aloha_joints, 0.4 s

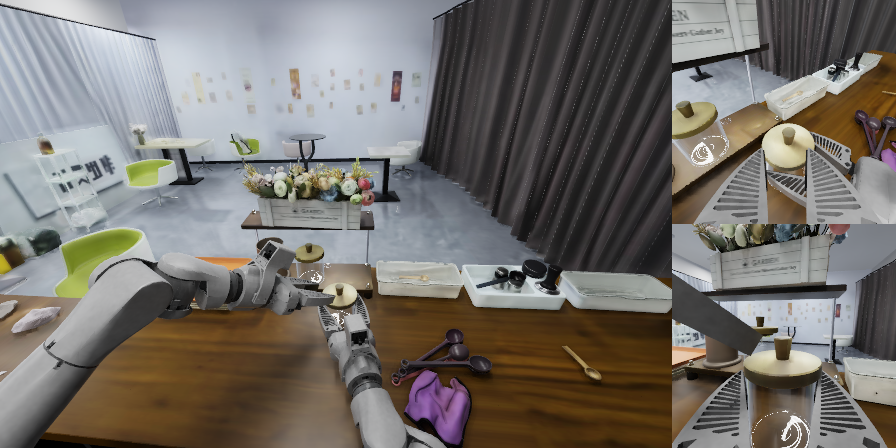R joints -48 -24 -53 -101 17 4 -42, 602 24 91, 98 19 -5, 19 -98 0, 94. L joints 40 45 8 -131 -43 64 -19, 569 66 155, 56 -61 -56, -74 -67 0, 52. Base. Camera 54 22 609, 89 1 -46, 0 -100 -2
[0.703, 0.780, 0.137, -2.280, -0.749, 1.119, -0.336, 0.43, -0.836, -0.414, -0.923, -1.770, 0.305, 0.075, -0.729, 0.78, 0.000, 0.000, 0.000]

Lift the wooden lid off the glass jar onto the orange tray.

[0.682, 0.800, 0.161, -2.267, -0.777, 1.102, -0.329, 0.44, -0.840, -0.409, -0.927, -1.749, 0.300, 0.095, -0.731, 0.72, 0.000, 0.000, 0.000]
